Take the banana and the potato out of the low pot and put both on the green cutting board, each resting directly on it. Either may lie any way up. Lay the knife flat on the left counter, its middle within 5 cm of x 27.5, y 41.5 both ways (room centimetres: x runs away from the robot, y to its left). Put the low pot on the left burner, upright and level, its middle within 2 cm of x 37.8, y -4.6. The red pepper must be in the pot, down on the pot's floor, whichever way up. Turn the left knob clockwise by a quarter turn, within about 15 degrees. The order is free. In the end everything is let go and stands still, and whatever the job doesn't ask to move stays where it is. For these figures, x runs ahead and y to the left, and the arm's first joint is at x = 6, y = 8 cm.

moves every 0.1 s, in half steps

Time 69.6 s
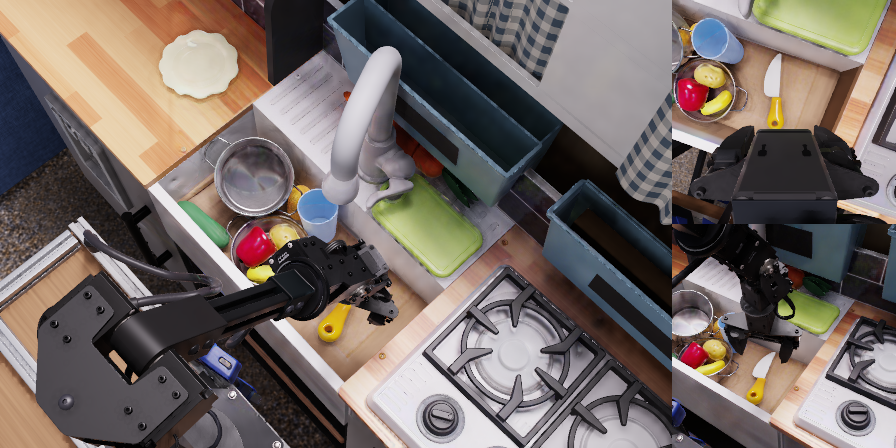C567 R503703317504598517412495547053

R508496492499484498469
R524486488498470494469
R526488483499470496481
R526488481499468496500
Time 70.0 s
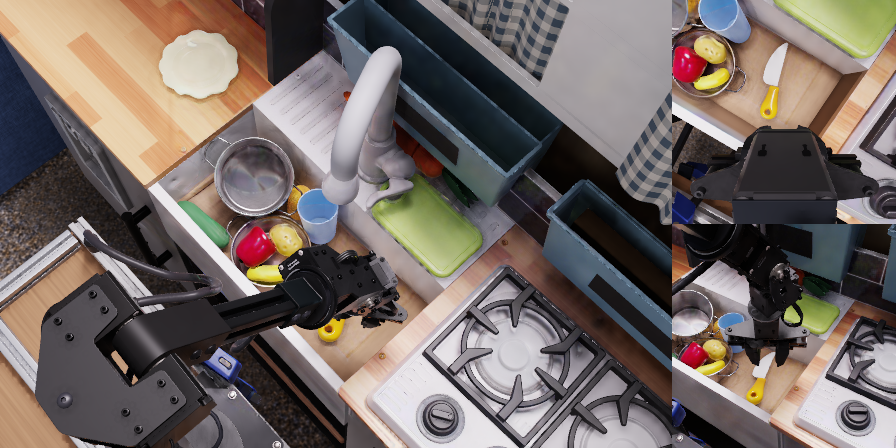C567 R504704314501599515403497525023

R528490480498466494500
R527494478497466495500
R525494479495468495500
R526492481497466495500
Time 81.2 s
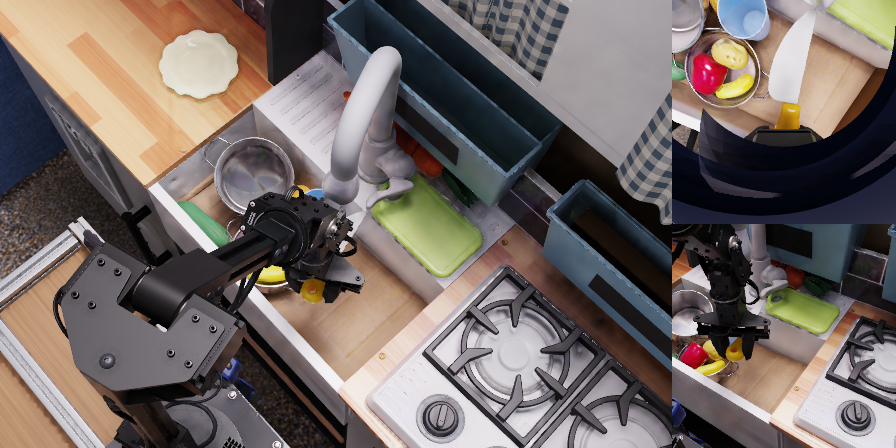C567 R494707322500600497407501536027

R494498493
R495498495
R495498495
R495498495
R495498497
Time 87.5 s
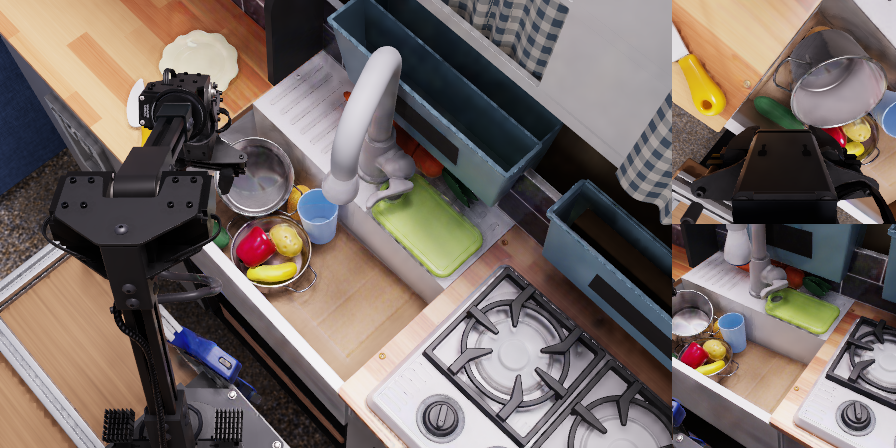C567 R463709354493600493402494516043

R537516468500540506500
R535514468500540506500
R533516469500540506500
R531520469500538506500
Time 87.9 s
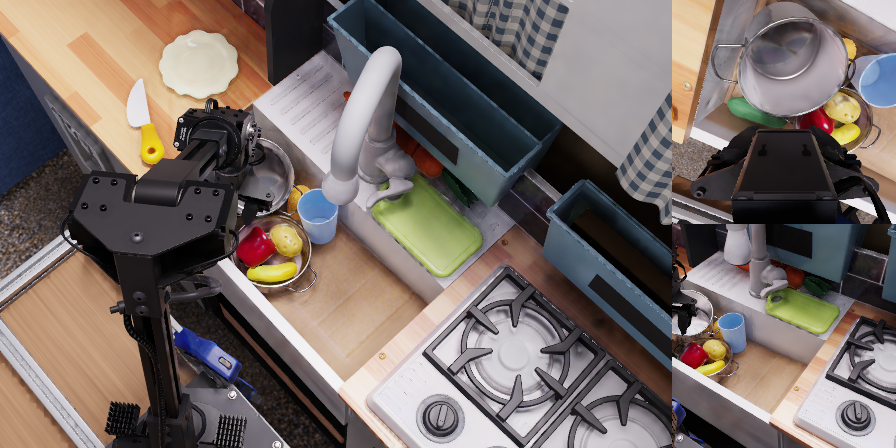C567 R470714348488599496409491541043

R527520470498534507500
R521516476497526505500
R518514481499522504500
R516510481499522504500
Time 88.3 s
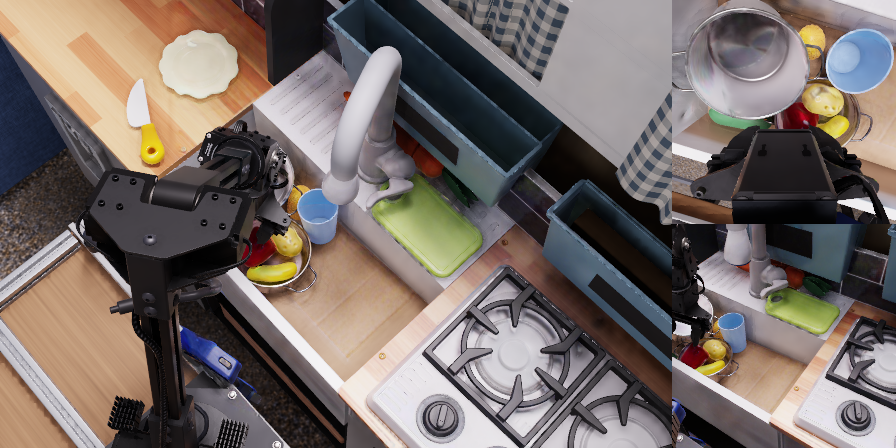C567 R475716345485599498417489554043

R516508483499522504500
R511506487499518504500
R511506487499516502500
R506504490501512502500
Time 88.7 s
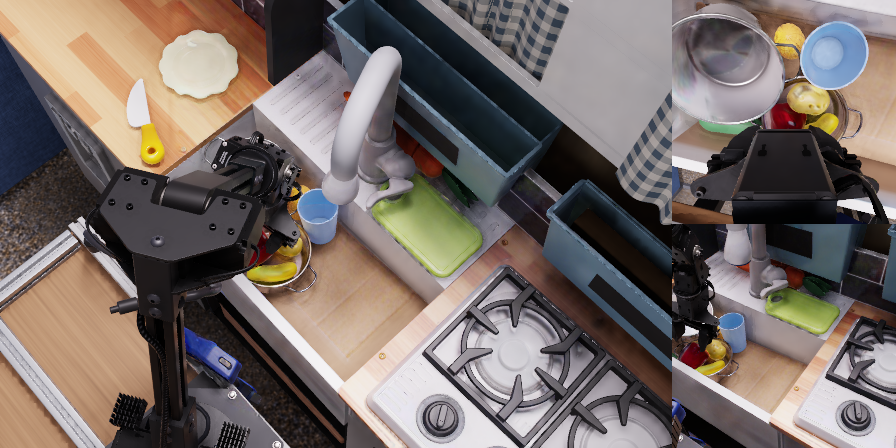C567 R478718343485599500421488561043

R498504494501506502500
R493508498
R493510498499502502500
R495508495
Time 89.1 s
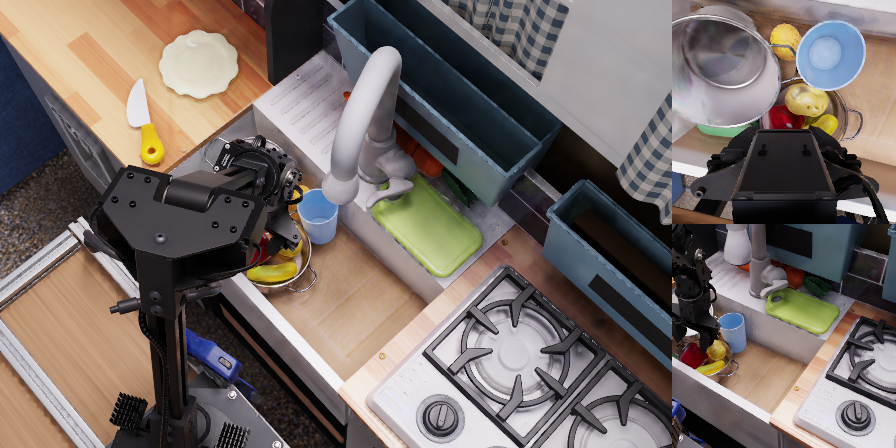C567 R478719343485599500422488562043

R497504495
R497500497
R497500497
R497500497
R497500497
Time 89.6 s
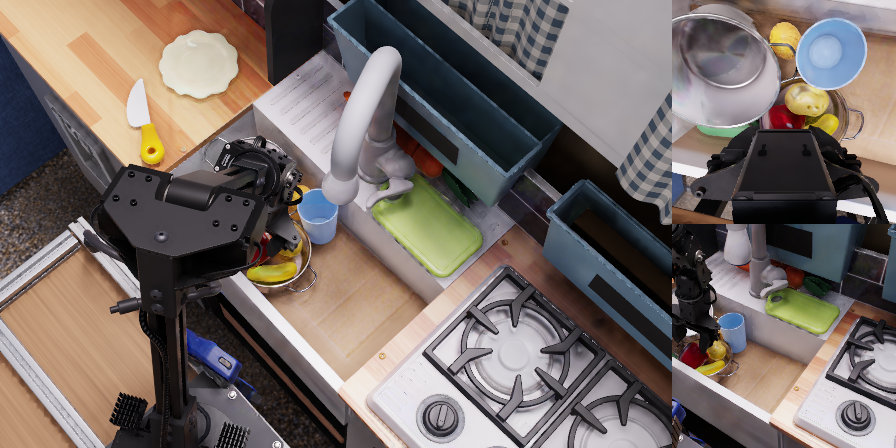C567 R477719343484599500423487562043

R497500497
hold
hold
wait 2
R497516497
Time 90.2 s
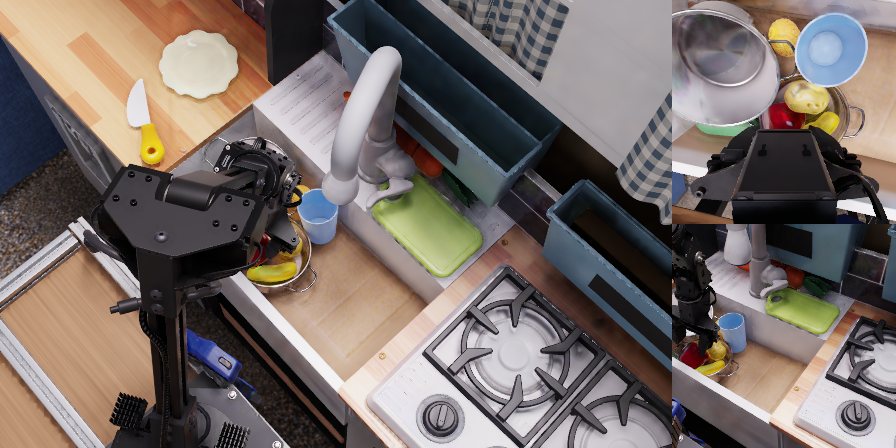C567 R477719342484599501424487563043

R494532493
R492532494
R493522496
R496510499498498501495
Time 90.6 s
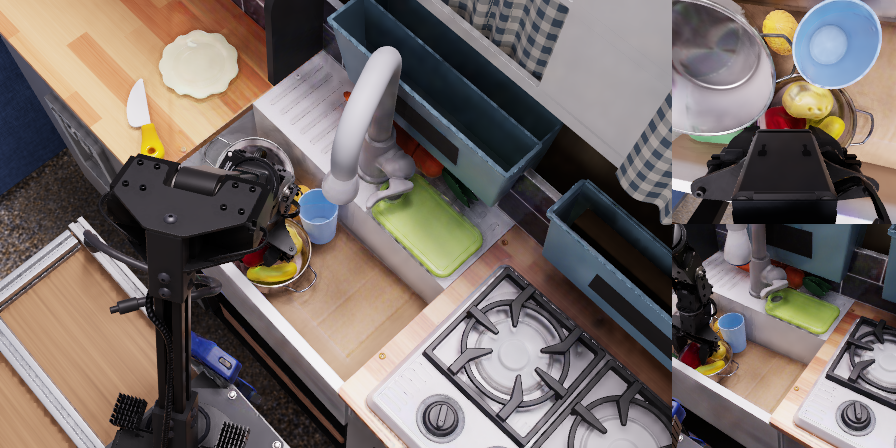C567 R476724341483599500424487564042

R498504499498500501495
R500502500498500501490
R498502501500498500490
R498502501500498500490
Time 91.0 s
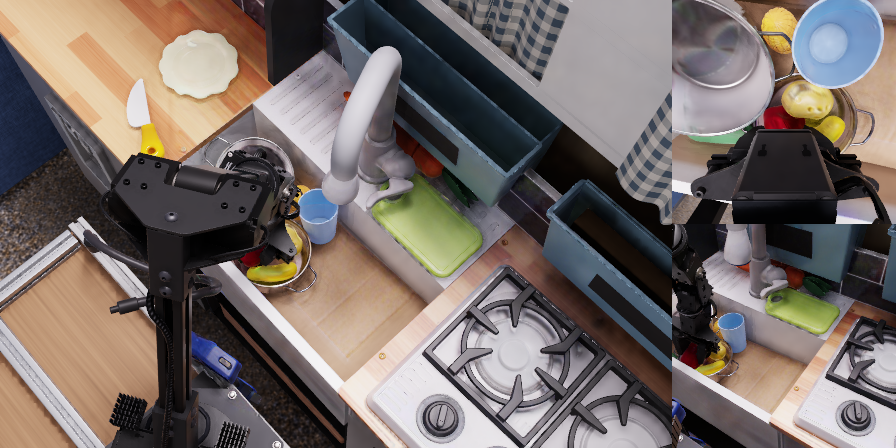C567 R476724341483599500424487564033

R498500501500498500490
R500500500500500500495
R498500501500500500495
R506482500500500500495
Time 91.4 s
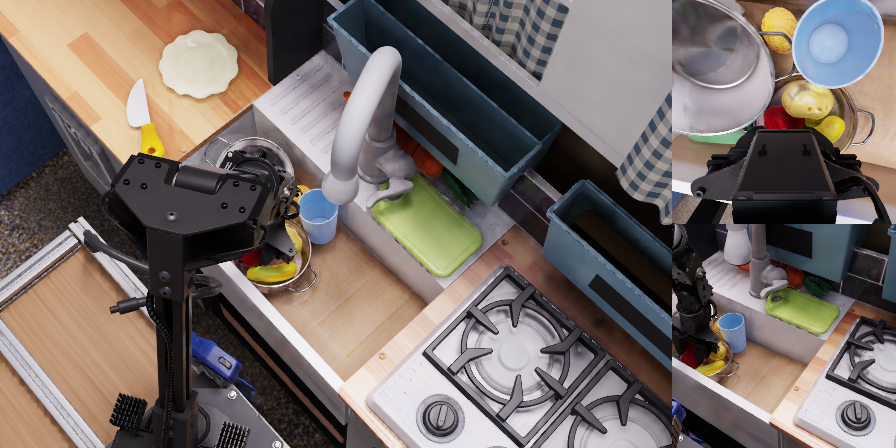C567 R476724341483599500424487564033

R512464499502500499505
R517440494506500498500
R520422489508498498500
R524422488
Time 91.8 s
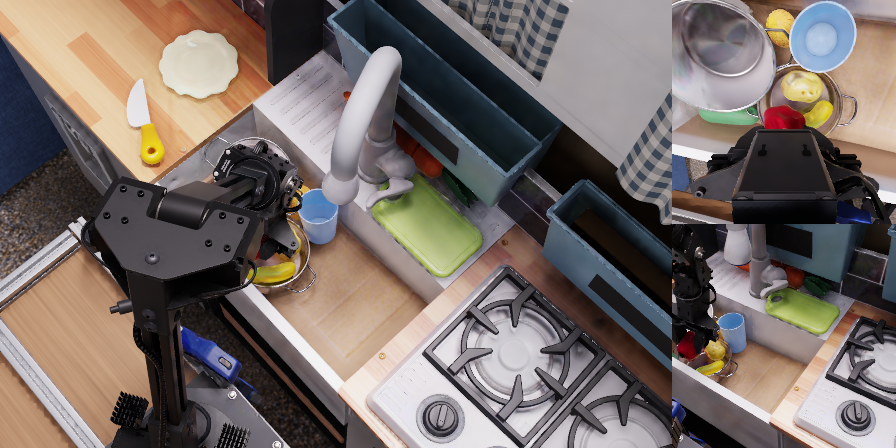C567 R477714339482598500424485563033

R527426491501502496500
R517456494
R511482501
R506494500
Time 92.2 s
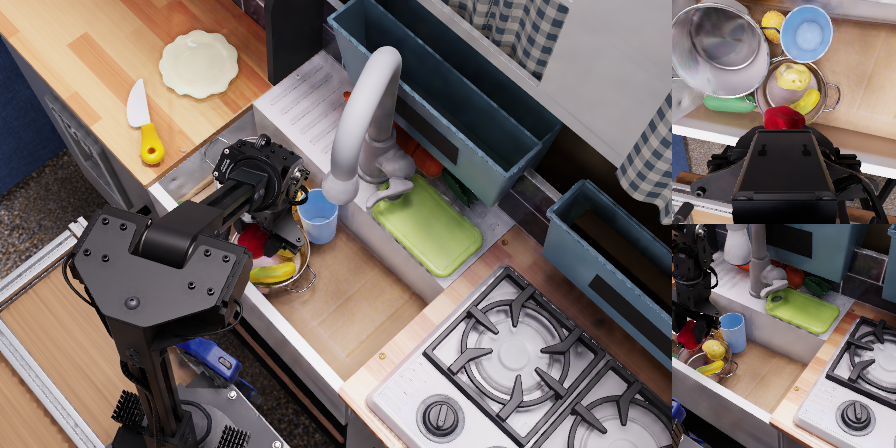C567 R479708337482598499424487564033

R506494500
R507494502
R506494500
R504496499
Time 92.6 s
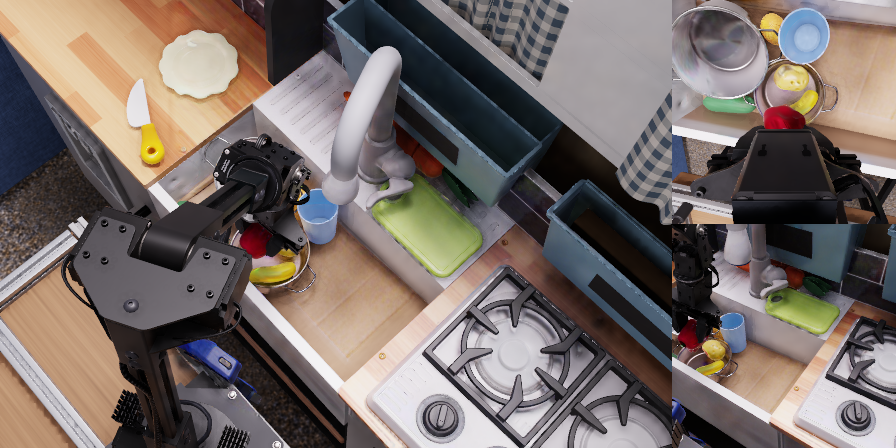C567 R480707337483598499424487564033

hold
hold
hold
R498478468
R495458435502498499500
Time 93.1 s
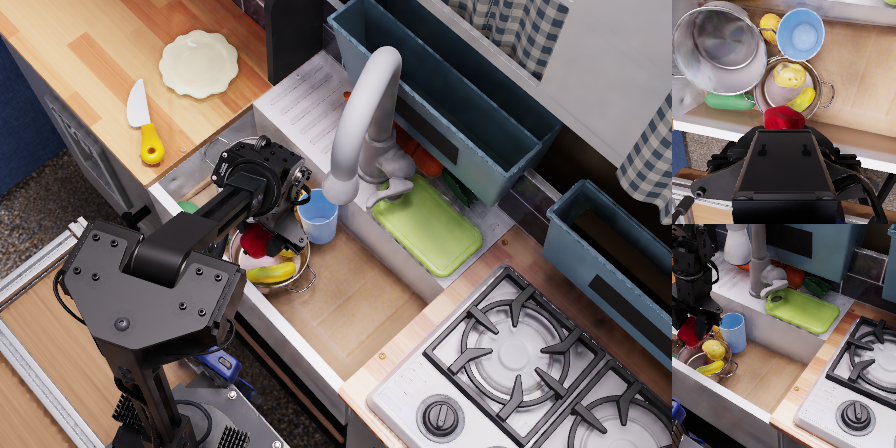C567 R480704334483599501424487564033

R515462432
R533478438503498497500
R543484441503502497500
R525490462
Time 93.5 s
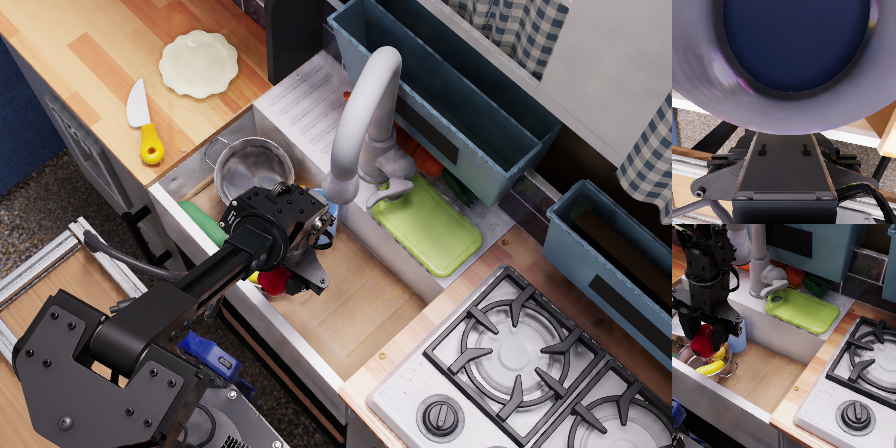C567 R486698323485599504424486563033

R530494465502502499500
R542496456
R553496449504504499500
R533498467
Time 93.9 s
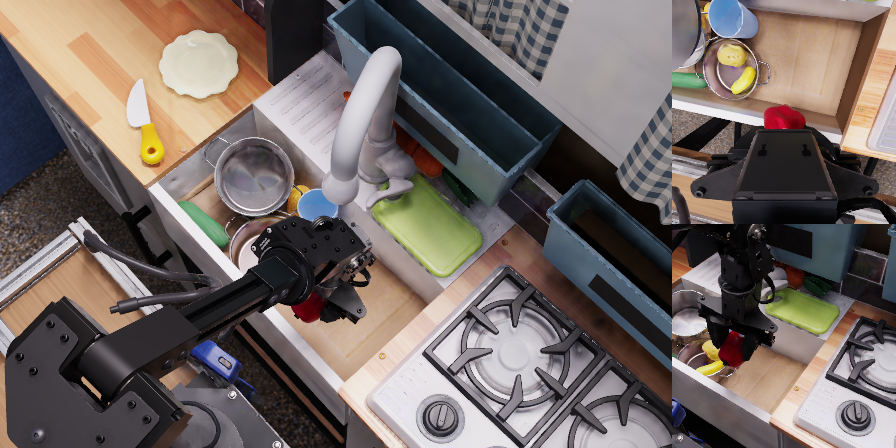C567 R495697315487599506423486563033

R533498467
R545498459502498501500
R558498454
R539500469
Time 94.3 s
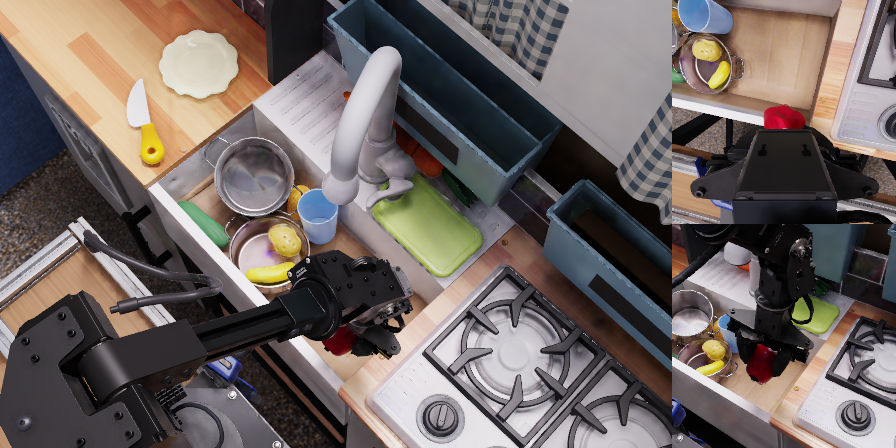C567 R502696306486599507423485562033

R539498469502504499500
R546498463
R548498461502502499500
R537500468
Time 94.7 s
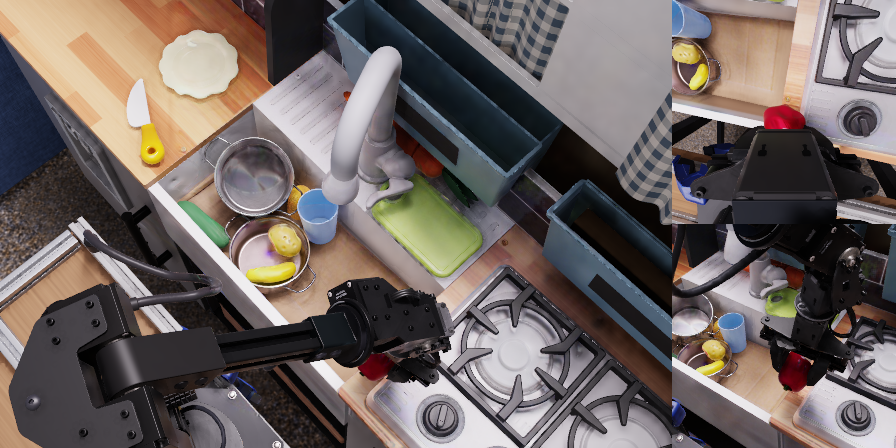C567 R511695299488599509423485562033

R531506477504502499500
R526514483
R524514488504504499500
R521512492
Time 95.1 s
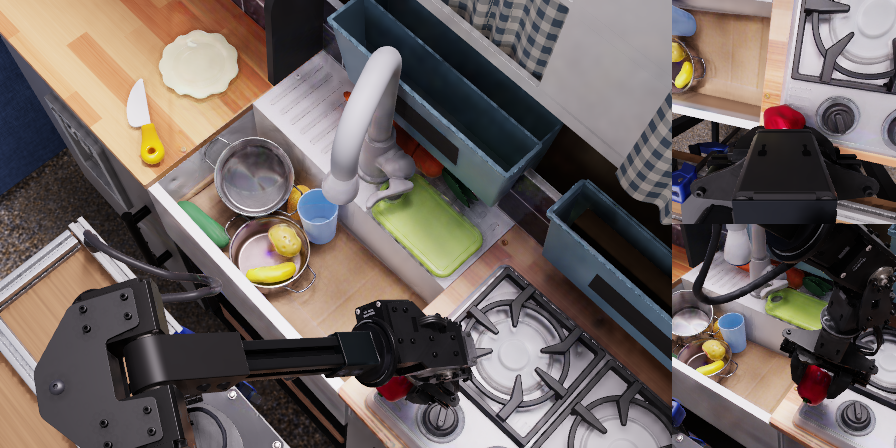C567 R515697295488599509423485562033

R517508495
R510512499
R502516501
R498518501
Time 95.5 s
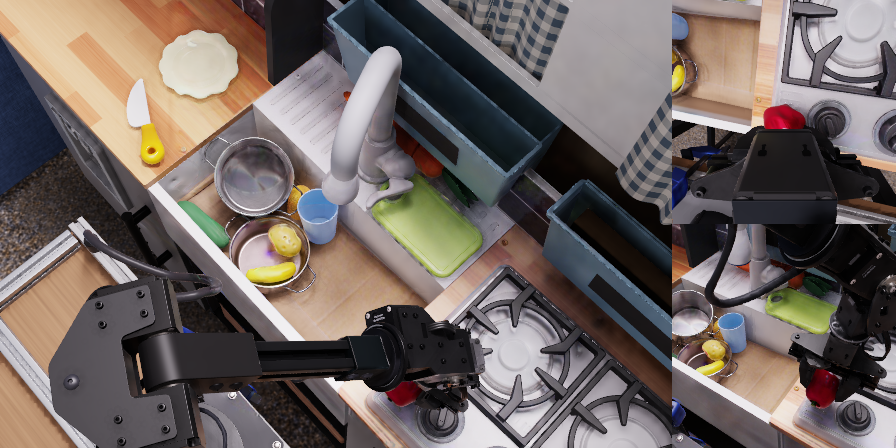C567 R517698295490599510423486562033

R496518501501500504500
R497514503
R499508502502500501517
R499506502502500501517
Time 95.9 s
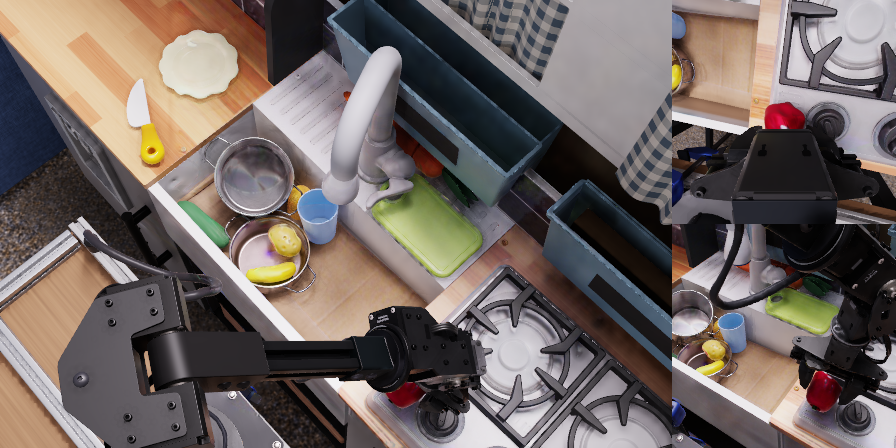C567 R517699294489599509422486562043

R499506502502502501511
R499506502
R499506504
R499506502
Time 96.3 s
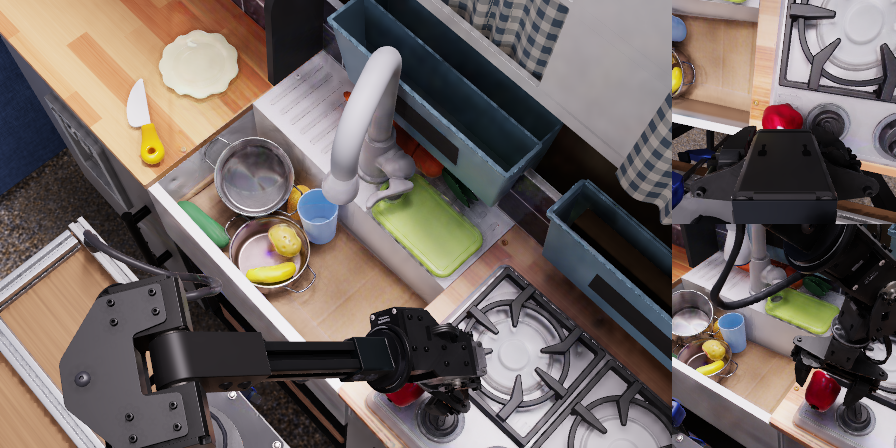C567 R517699295489599510423485562049

hold
hold
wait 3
R505474497499500498500
R511450493497500497500
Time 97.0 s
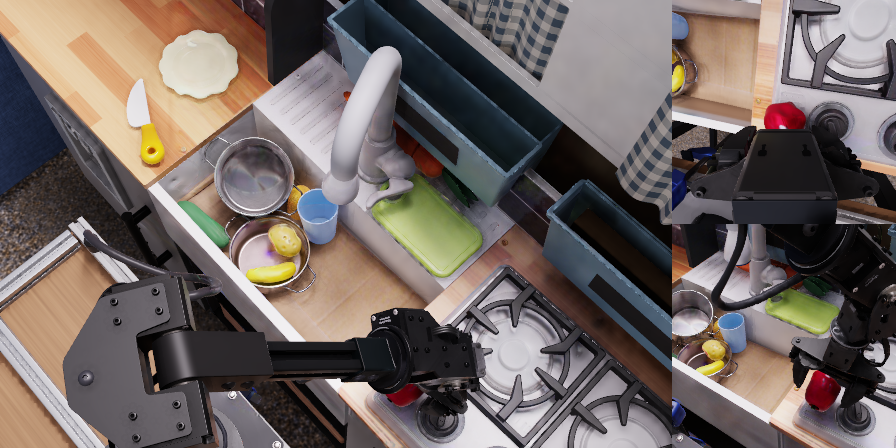C567 R516699294486598510424482562049

R491452515495494489500
R475462538495490481500
R477476531497488488500
R473494532497488488500
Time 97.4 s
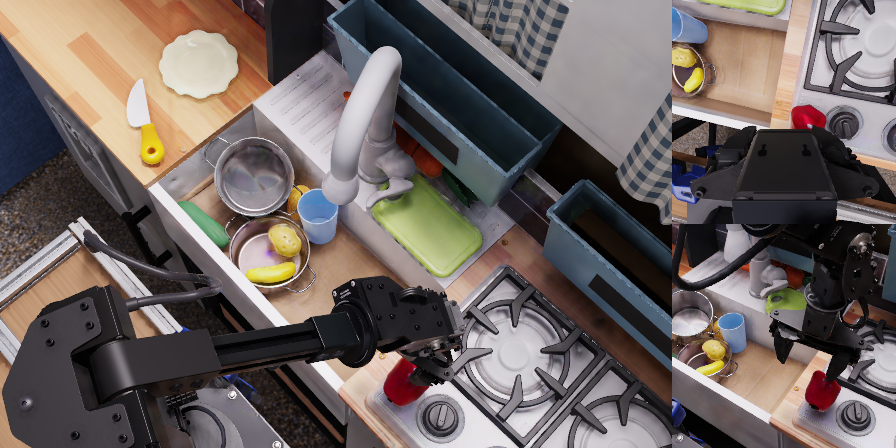C567 R513693300493599509421489560049

R464502543494490485500
R453502556495484483500
R474498534496488486500
R475508529495488489500
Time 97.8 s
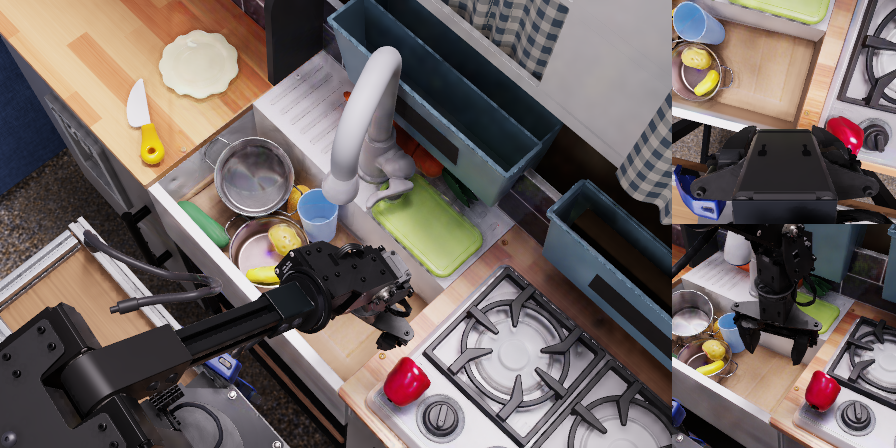C567 R505694309501600506417498556049

R467518542494490485500
R456524553494484485500
R473514532496486491500
R475522529494486491500
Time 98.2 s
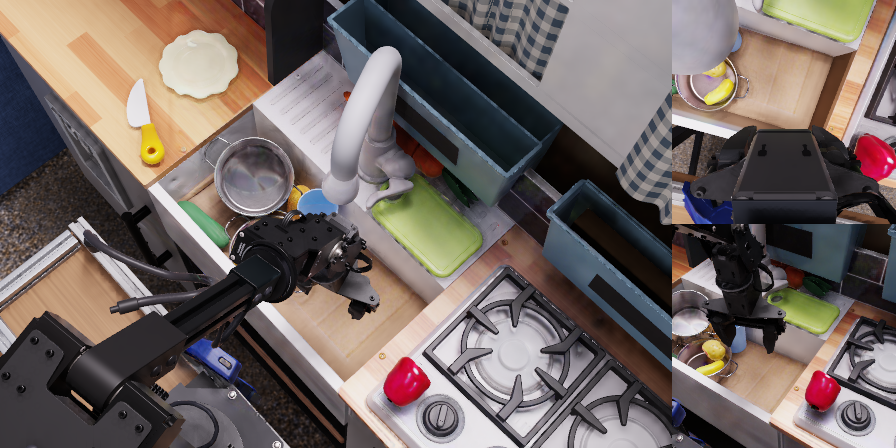C567 R499697317510599504414506551049

R471532541494488485500
R461538547494484483500
R466540550494484483500
R468540552496484485500
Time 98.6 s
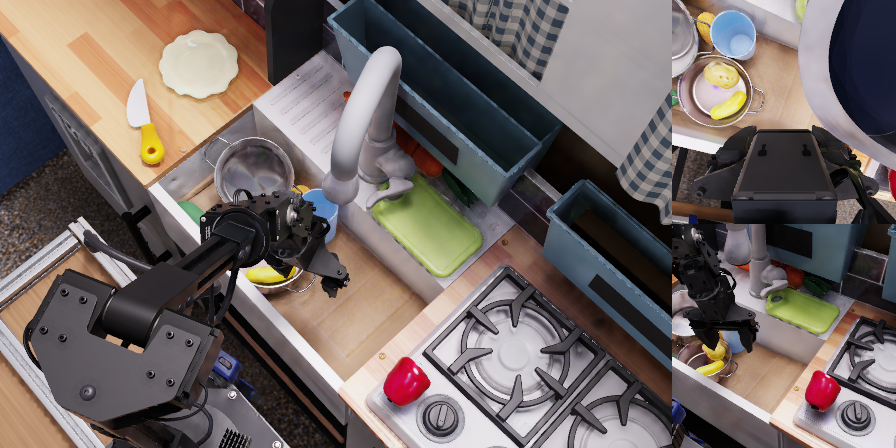C567 R492706325520598500413518545049

R471540555498484484500
R482524540499488490500
R480524540499488490500
R477530547498490486500
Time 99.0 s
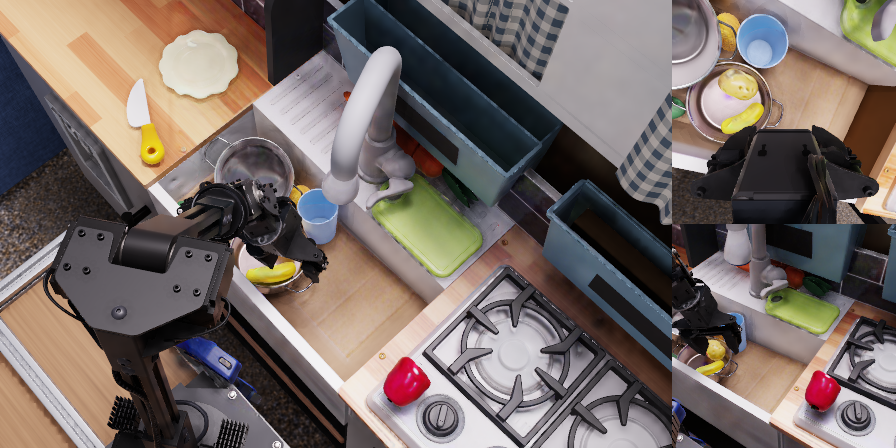C567 R487713332528596499412526540049

R471534547497486488500
R479526539499488490500
R486520533499492490500
R487518528497494490500
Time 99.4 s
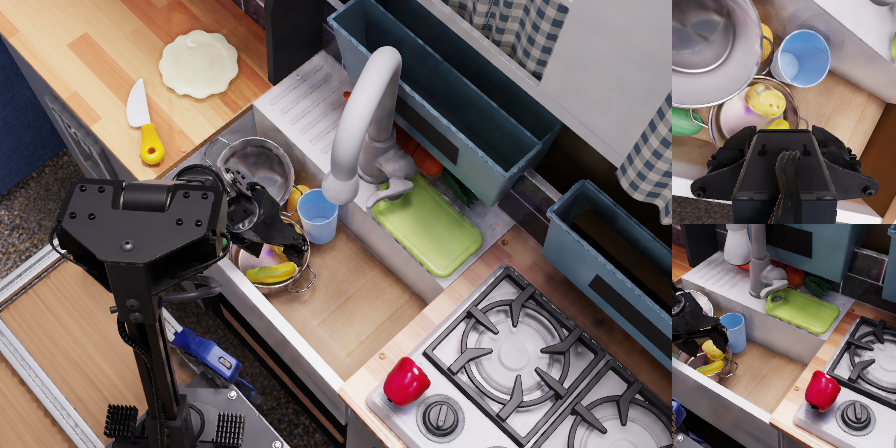C567 R483719338533594498412532534049

R489514528500492492500
R491510521500494492500
R495506520500496492500
R495504520498496494500
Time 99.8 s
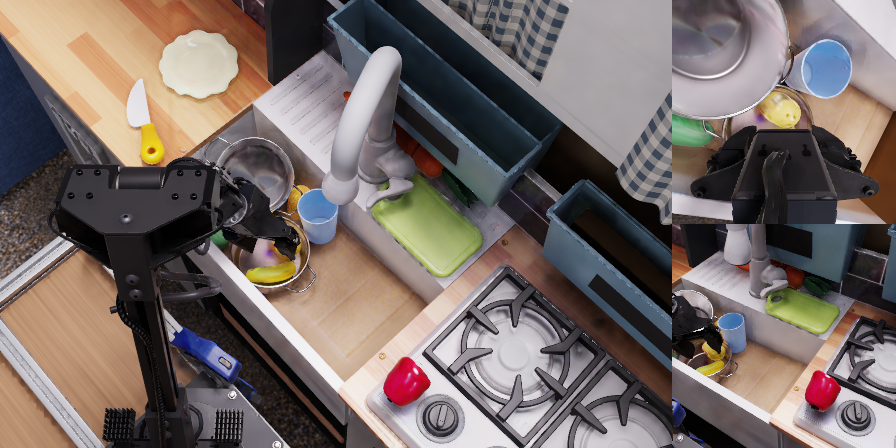C567 R481722341537593498412536531049

R498500515
R503502512
R507506511503500497500
R507508513
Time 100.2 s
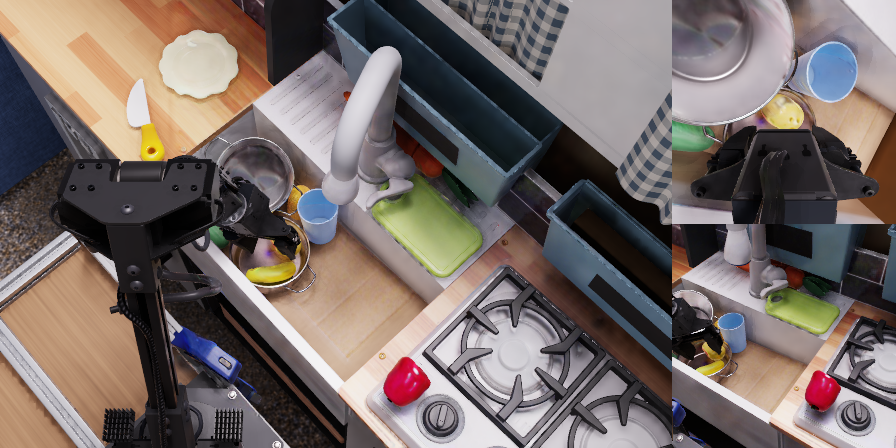C567 R481723341538592496412537531049

R507502511
R503496512
R503494512
R503496512
R503496512
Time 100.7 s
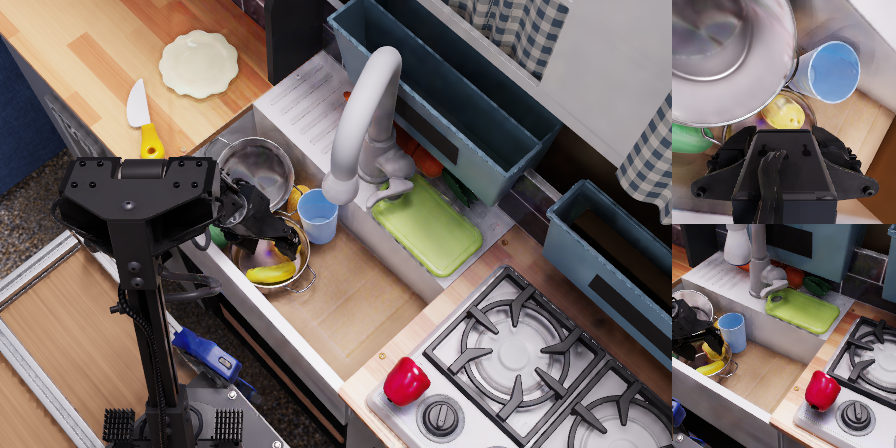C567 R481724341538592497412538530049

R503496512
R500496508
R502498506
hold
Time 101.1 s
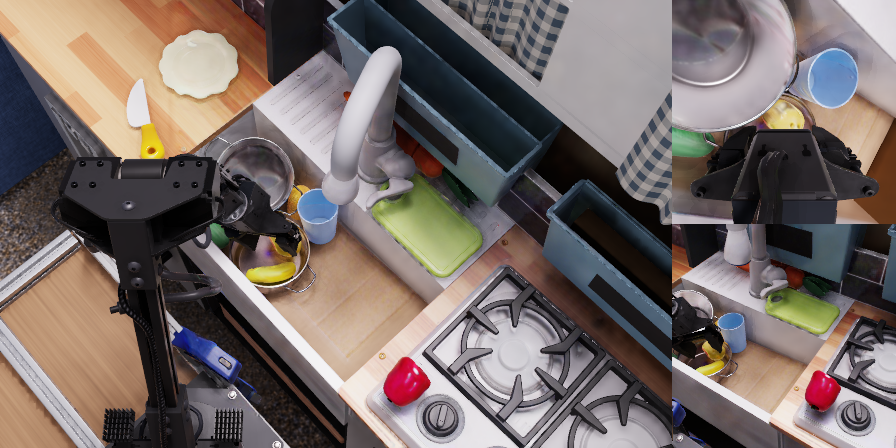C567 R481723342539592498412538530049

hold
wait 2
R507510502
R513524503501500502500
R513524501
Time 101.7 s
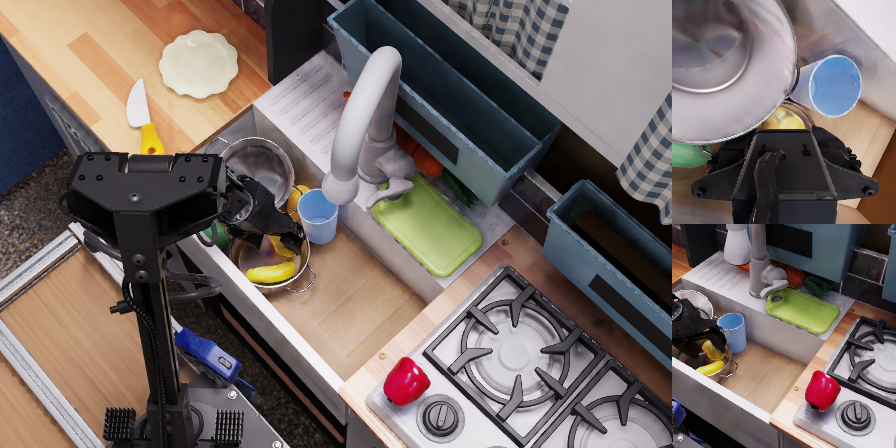C567 R483726343538592499412537530049

R508518498
R502508499500500500495
R501504498500500500495
R500502500500500500492
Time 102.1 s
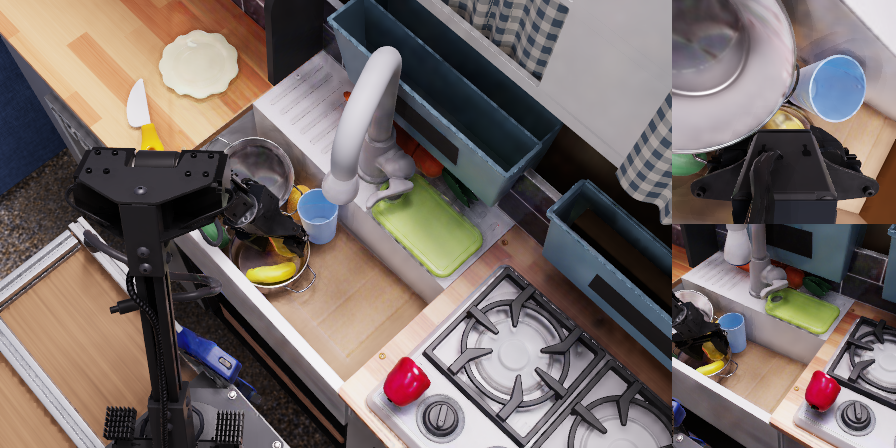C567 R484727343538592499412537531044

R500502500500500500492
R499500498500500500492
R499502498498500501492
R499502498498500501492
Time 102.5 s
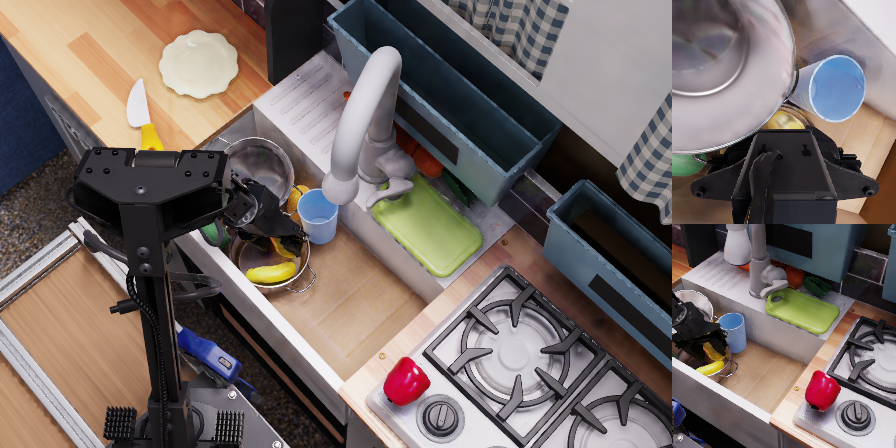C567 R484727343538592499412537531037

R499500498500500500492
R499500498500500500492
R500500500500500500495
R500500500500500500506
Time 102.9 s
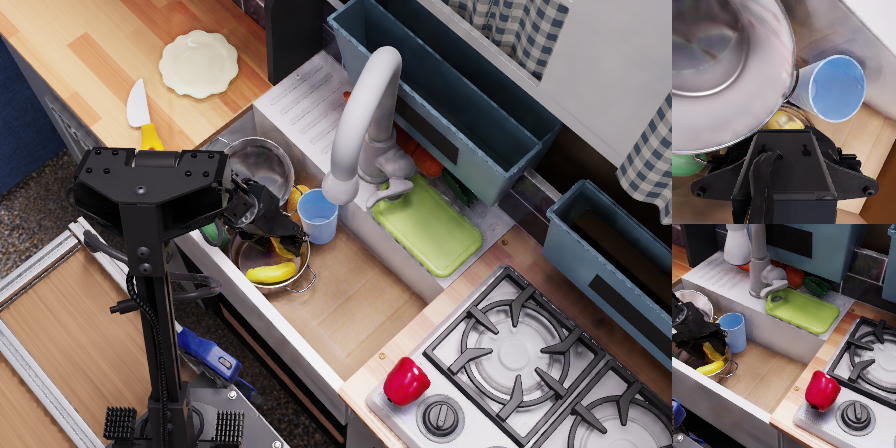C567 R484727343538592499412537531036

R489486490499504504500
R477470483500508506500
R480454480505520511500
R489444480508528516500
